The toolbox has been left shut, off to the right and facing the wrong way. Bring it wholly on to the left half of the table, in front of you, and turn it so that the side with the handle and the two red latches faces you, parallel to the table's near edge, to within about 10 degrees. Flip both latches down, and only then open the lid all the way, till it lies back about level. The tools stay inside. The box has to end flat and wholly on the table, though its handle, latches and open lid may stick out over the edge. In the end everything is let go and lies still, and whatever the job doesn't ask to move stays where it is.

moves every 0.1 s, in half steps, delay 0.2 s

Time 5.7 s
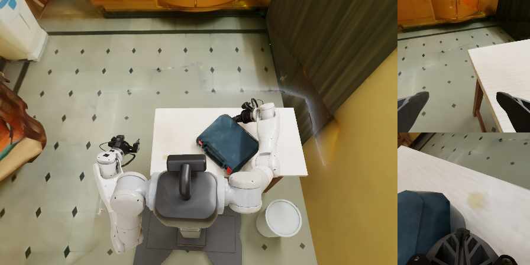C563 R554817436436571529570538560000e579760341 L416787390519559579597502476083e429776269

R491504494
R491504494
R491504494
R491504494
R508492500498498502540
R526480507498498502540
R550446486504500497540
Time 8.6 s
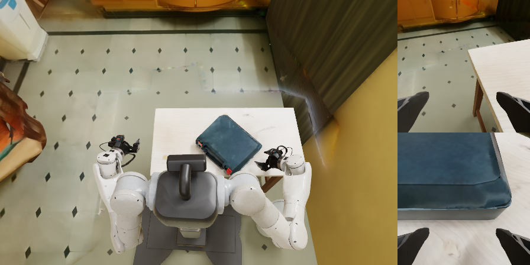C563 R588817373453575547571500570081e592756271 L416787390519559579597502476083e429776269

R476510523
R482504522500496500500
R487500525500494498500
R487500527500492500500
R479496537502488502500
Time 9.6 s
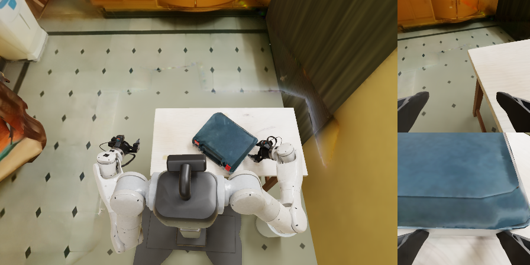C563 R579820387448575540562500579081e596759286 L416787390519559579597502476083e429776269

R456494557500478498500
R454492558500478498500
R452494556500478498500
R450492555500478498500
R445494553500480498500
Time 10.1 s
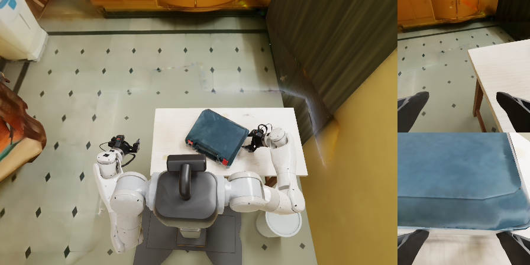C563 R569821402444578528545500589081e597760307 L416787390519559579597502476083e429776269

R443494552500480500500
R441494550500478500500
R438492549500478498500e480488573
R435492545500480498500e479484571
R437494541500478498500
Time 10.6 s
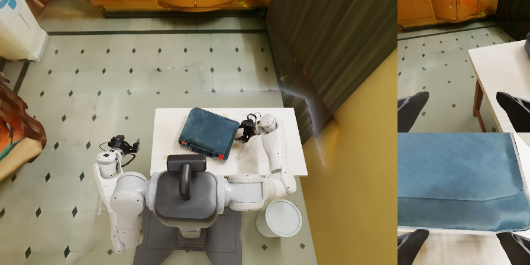C563 R559820413443580518531501595081e592761323 L416787390519559579597502476083e429776269

R434494539502478498500
R432494540500478500500
R430494536500478500500
R431494534500480500500e459476563
R429494532500480500500e459474561
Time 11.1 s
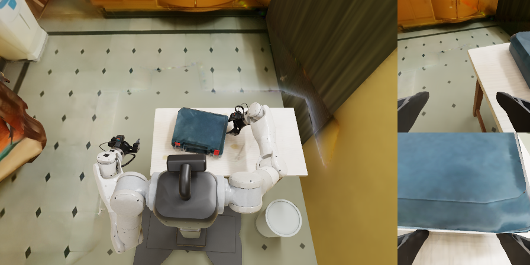C563 R545820423444582507513500599081e584758340 L416787390519559579597502476083e429776269

R430496530500478500500
R436494518500484500500
R443494509500492500500
R467498500
R479498498
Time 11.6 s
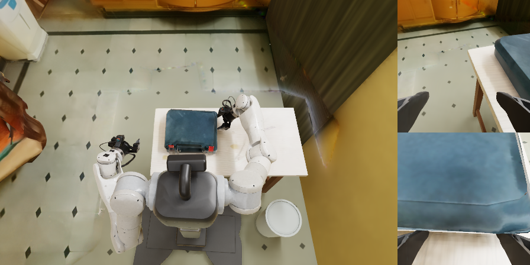C563 R531820429445583499499500600081e574753352 L416787390519559579597502476083e429776269

R487496498
R487496498
R487498498
R487498498
R487498498
R487496498
R504490497500498502460 L515504503496510503460
R518482497501498504460 L530506508494518503460
R524466485516488499460 L554512514491530506460
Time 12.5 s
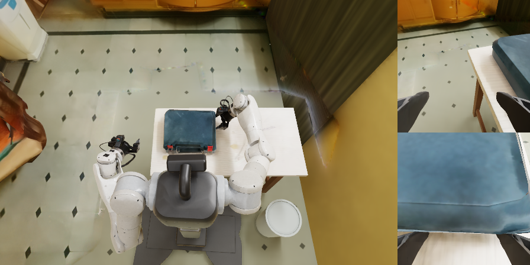C563 R529820429445584499498500600075e573753352 L416787390519559578597502475077e428776270

R526460475529478494460 L569516517487540509460
R511460461539470492463e583494435 L575518518485546509461
R502464457541468492478e581488433 L575518518486546511477
R496468450541466492500 L575518518486546511500
R495466452541466492500 L575518520485546509500
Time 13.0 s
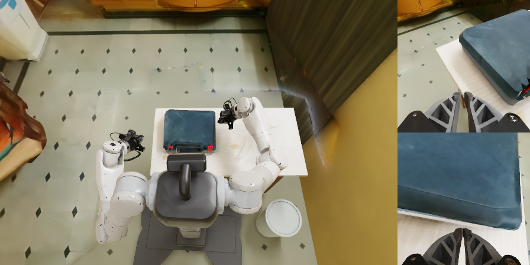C563 R533810425447584509482478596002e586753343 L432791393538568563583504445003e411772279

R494464450541468492500 L575518520485546509500
R492464447541468492500 L577520518486546511500
R474476428531474494500 L579526507489536508500
R458484412522482496500 L581532497493526505500
R445500405510490498500 L567542477494514503500
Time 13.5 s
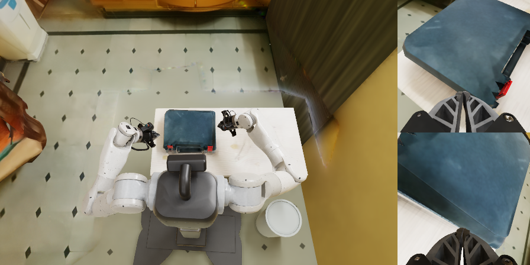C563 R531801414447581526455448573000e600748327 L452796397552578535554502416000e397767301

R443510407 L544550467
R460530418 L521538451
R480544429e507504462 L509522441
R497536431e512494459 L500514445
R499518431 L500518445
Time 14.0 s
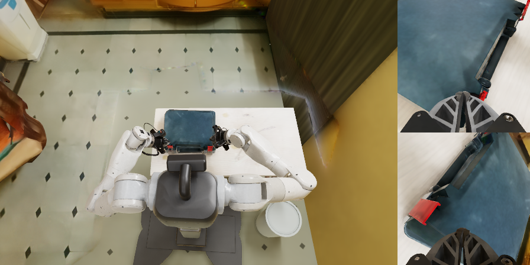C563 R520803394447579529451443565000e606744316 L464805390553580528547500412000e400769301

R502522438 L499530453e515502440
R501534443 L500540459e520504443
R501550451 L503550473
R501558461 L501554485
R502560479 L500552498
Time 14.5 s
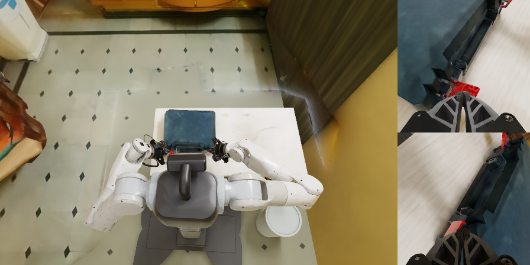C563 R519810380447579529451443565000e609741309 L464813378553580528546500411000e401769288

R501554494 L499544504
R503544504 L499534515
R502536508 L501526516
R512508498 L493504503
R520484490 L485486487
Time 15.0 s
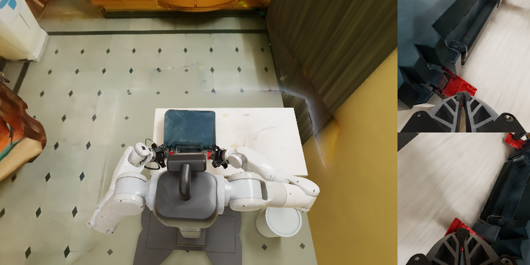C563 R519822377447580529450443566000e608743307 L464823379553580528546500411000e404771285

R541462480498504500500 L464474483506502491500
R555450477495510505500 L448472486510504480500
R571446486490526510500 L432484505513506471500
R578448493485538515500 L431494522515510464500
R582450494483540516500 L441504544517508462500
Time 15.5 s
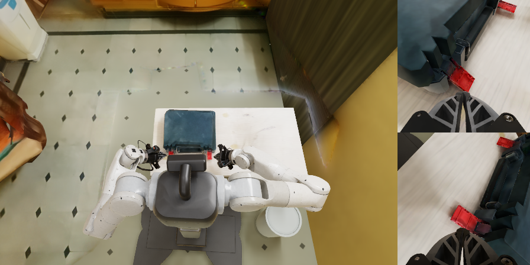C563 R530813375445578531461443573000e612725306 L455818378565569531543500409000e403769282

R582450494481540516500 L461506561517508460500
R578454493483540516500e470356524 L485508570513508463500
R577454497485538515500e464380513 L500512573512506465500
R560470492486528511500 L516510552506504478500
R547476499491522508500 L522512528500500492500e501502535
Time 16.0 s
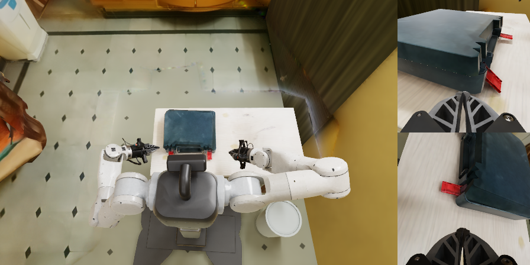C563 R547800374445573540497451587000e612692309 L448817390585541532535501406000e404772291

R523486502496512503500 L516504509e492496512
R511496502 L504502501
hold
hold
hold
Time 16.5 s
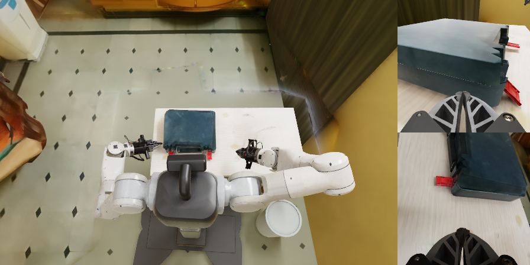C563 R554796374447573542511456589000e608682309 L451819396588534532534500406000e406773299

R502500500500500500540 L513500502
R502500500500500500540 L523498502
R502500500500500500540 L526492499
R500500502500500500540 L520488498
R500500500500500500540 L512478498
R500500500500500500525 L504470499e482488491
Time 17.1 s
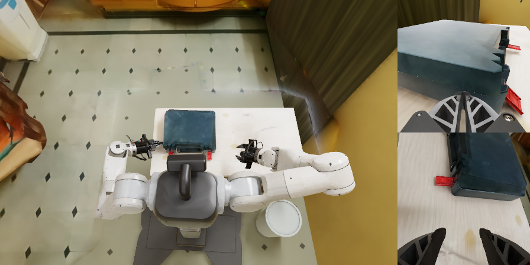C563 R554796374447573542511456589049e608682309 L455818396588535532534500406000e406774299

R500500500500500500509 L506460499e478486492
L510458500
L521452502504500497500
L528444507503498495500
L524424518504492491500
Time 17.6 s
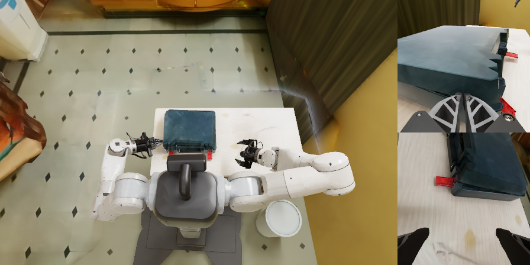C563 R554796374447573542511456589081e608682309 L456810396588535532535500406000e403772297

L520404529506488489500
L515398546506486491500
L511398559506484491500
L507404576509480492500
L504414583507480495500
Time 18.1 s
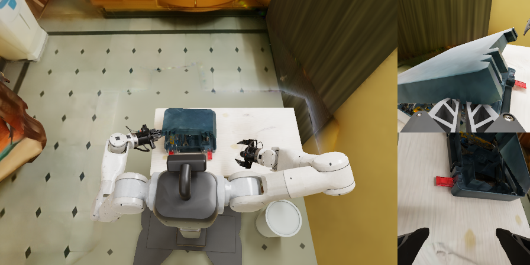C563 R554796374447573542511456589081e608682309 L461789405586528543545499411000e405773299

L504430593506480497500
L505442601504482497500
L502464606502482498500
L499476612500480500500
L499496612498478500500
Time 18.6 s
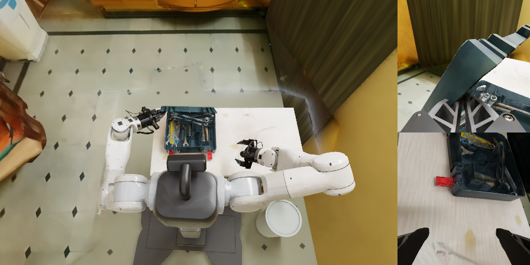C563 R554796374447573542511456589081e608682309 L462773429578524558560500420000e410774314

L499506612500478500500
L501532608496478503500
L502544606493476505500
L504562595482474514500
L507574586473472519500
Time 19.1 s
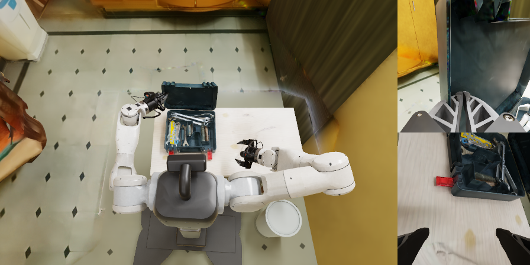C563 R554796374447573542511456589081e608682309 L462775454566526571573500432000e418772331

L508584572471474520500
L510594561471478518500
L508606543469480516500
L507610527469480516500
L508598509472484514500
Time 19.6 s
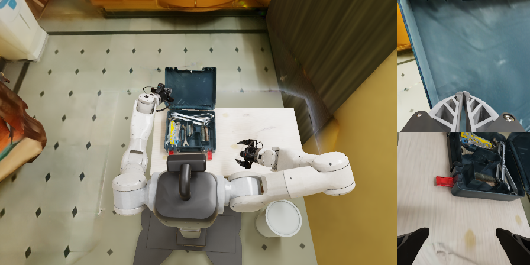C563 R554796374447573542511456589081e608682309 L464795474543551575587500450000e431765346

L507584497475488509500
L504562491481492508500
L504552487485494507500
L502538489489496504500
L504532489491496504500
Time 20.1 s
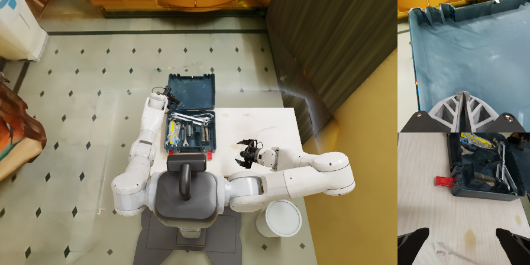C563 R554796374447573542511456589081e608682309 L465815476528569567592500461000e440758355

L501518494494498503500
L503508495
hold
hold
hold
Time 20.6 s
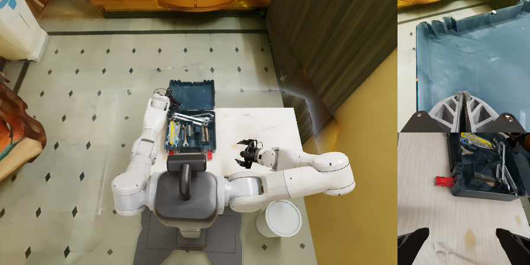C563 R554796374447573542511456589081e608682309 L465820474525573564593500463000e442757356

hold
L499486494502500498540
L498472490504500497540
L495444483507500497540
L497420476511500496540
L480408459517502493540
L469410443519502492526
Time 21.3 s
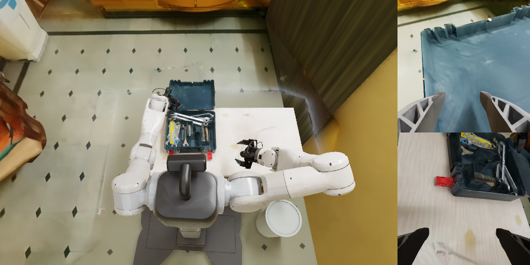C563 R554796374447573542511456589081e608682309 L465813471526571565593500463050e438763350

L440432424521500492510
L437444415524504489500
L423456407523502491500
L427454408523502491500
L436460421521502492500
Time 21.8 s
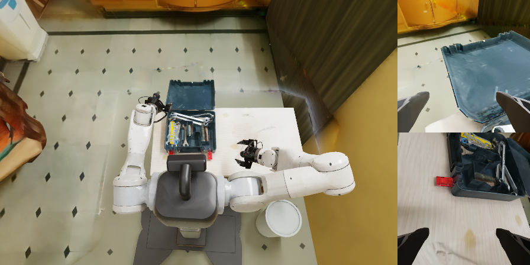C563 R554796374447573542511456589081e608682309 L452796453532557576592499461082e426775329

L442468430517502495500
L459476449511502496500
L471482465507500497500
L487488484
L493496495
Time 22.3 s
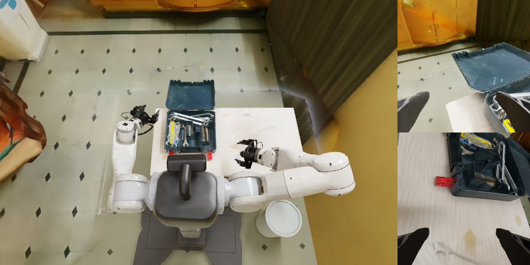C563 R554796374447573542511456589081e608682309 L439788436537544582591500459082e417779307

hold
hold
hold
hold
hold
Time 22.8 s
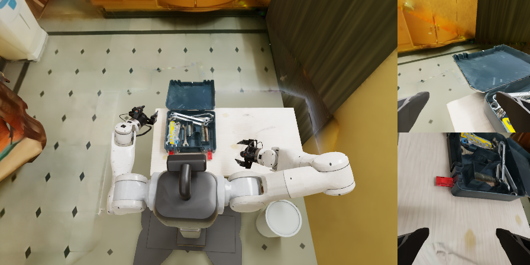C563 R554796374447573542511456589081e608682309 L438787435537542583591500459082e416779305

hold
hold
hold
hold
hold
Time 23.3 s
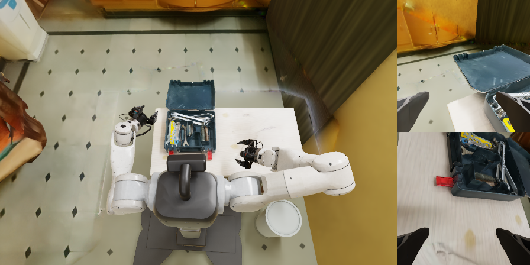C563 R554796374447573542511456589081e608682309 L437787435537542583591500459082e416779305

hold
hold
hold
hold
hold
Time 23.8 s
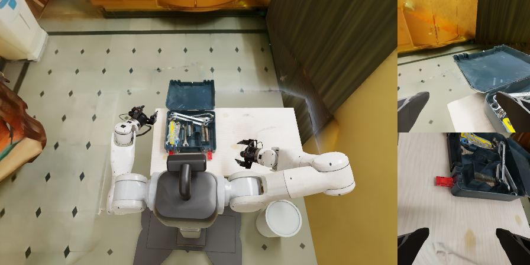C563 R554796374447573542511456589081e608682309 L437787435537542583591500459082e416779305

done
